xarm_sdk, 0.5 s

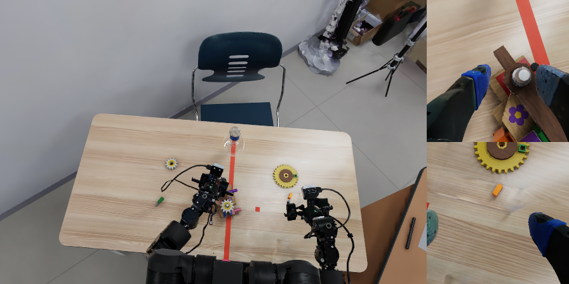R 297 -249 151, 62 16 -77, 24 -97 0, 77. L 382 56 88, 69 -20 -69, -28 -96 0, 39. Camera -28 50 1249, 44 3 -90, 9 -100 1
right.set_servo_cartesian([297.1, -249.2, 150.5, 180.0, -39.7, 14.1])
right.set_gripper_position(694)
left.set_servo_cartesian([382.0, 56.3, 88.0, -179.8, -46.2, -16.6])
left.set_gripper_position(357)

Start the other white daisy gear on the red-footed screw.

right.set_servo_cartesian([297.1, -249.2, 150.5, 180.2, -39.7, 13.9])
left.set_servo_cartesian([374.6, 99.8, 118.5, -187.3, -44.5, -0.2])
left.set_gripper_position(364)
